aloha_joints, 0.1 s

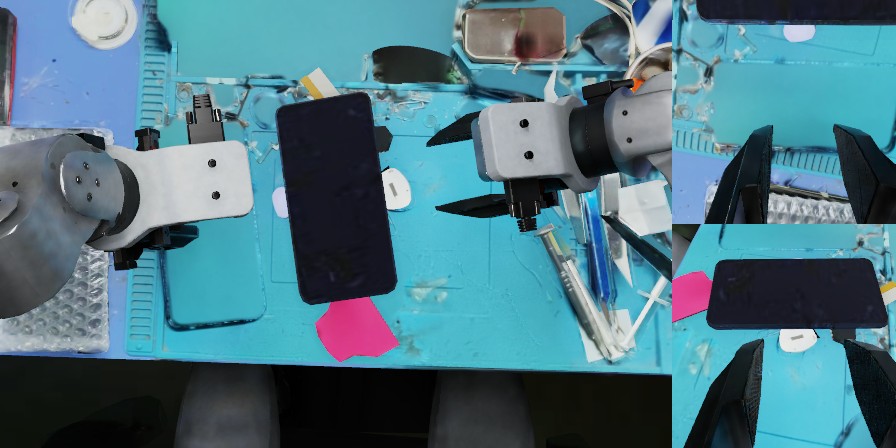R joints -35 -51 39 9 24 -1 68, 229 -69 69, -11 81 -57, 99 13 -1, 44. L joints -56 73 -55 -39 -36 66 -41, 205 122 74, 4 -28 -96, -99 -14 0, 33. Camera 146 1 715, 7 2 -100, 0 -100 -2
[-0.980, 1.268, -0.966, -0.675, -0.623, 1.152, -0.724, 0.40, -0.607, -0.887, 0.676, 0.149, 0.423, -0.016, 1.179, 0.53]

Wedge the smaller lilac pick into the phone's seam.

done
